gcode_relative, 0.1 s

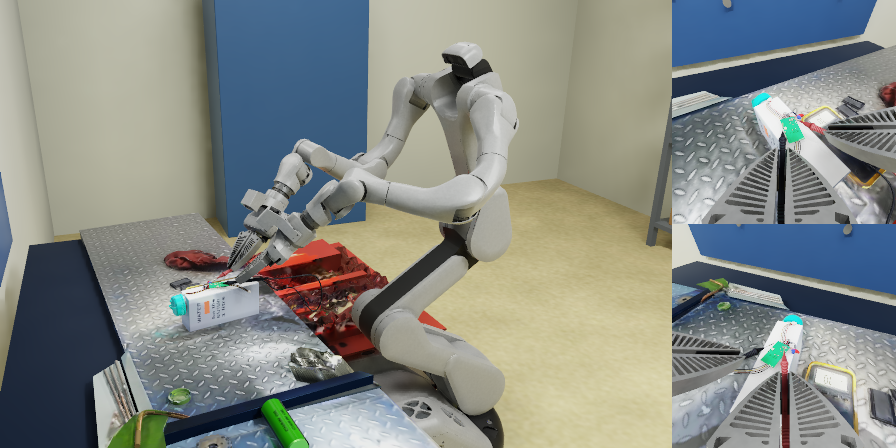R 565 23 136, 67 32 -67, 44 -90 0, 8. L 565 109 134, 67 -32 -67, -44 -90 0, 8. Base. Camera 942 1678 869, -36 -87 -34, -92 38 0

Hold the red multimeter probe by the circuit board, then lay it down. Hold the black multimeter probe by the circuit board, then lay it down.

T1 G91 G1 X1.8 Y-22.0 Z7.9 A0.2 B-0.7 C-1.3 S0.0
T2 G91 G1 X7.3 Y11.4 Z9.2 A-0.2 B-1.3 C2.1 S0.0
